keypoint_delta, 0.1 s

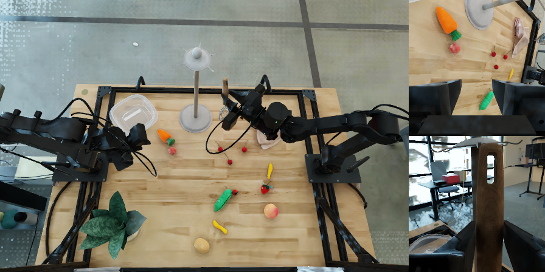R 96 738 477, -74 -1 67, 67 2 74, 23. L -180 841 334, 65 73 23, 71 -68 16, 42. Camera 1052, 3 91 40, 100 -3 0

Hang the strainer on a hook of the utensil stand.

R506488520510474507479471474 L500500500504497500497503499
